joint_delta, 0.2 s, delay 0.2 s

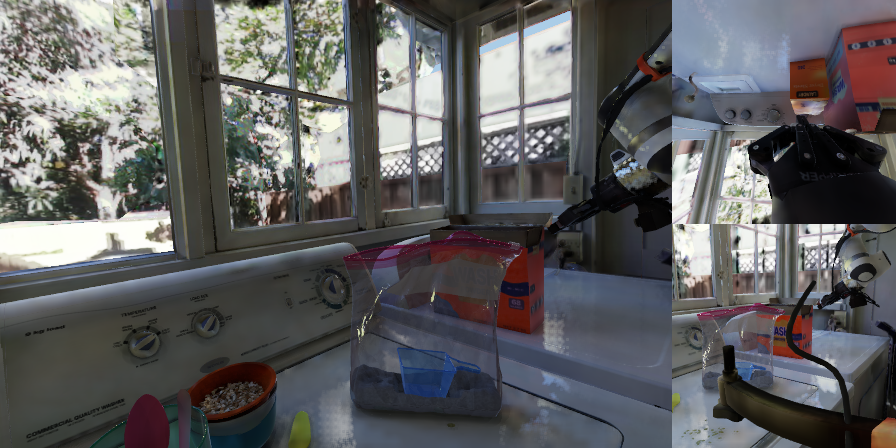R joints -16 31 -31 -97 94 141 -106, 642 -483 204, 81 -8 -58, 9 100 0, 0. Camera 358 427 310, 78 -62 -8, -62 -78 -6

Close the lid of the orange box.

R532426491470418516570500
